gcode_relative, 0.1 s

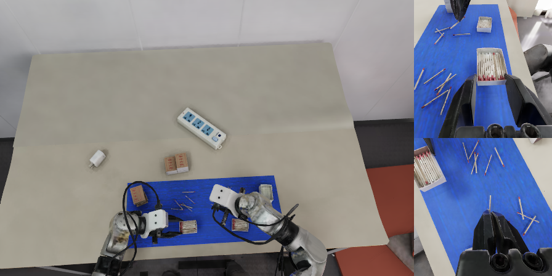R 299 -28 65, 20 52 -83, 94 -34 1, 1. L 242 90 55, 5 -88 -48, -100 -6 1, 31. Camera 60 19 1020, 44 -1 -90, 0 -100 1

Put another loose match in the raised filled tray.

T1 G91 G1 X-3.1 Y9.3 Z2.4 A0.0 B-0.5 C3.8 S0.2
T2 G91 G1 X0.0 Y0.0 Z0.0 A0.0 B0.0 C0.0 S30.1
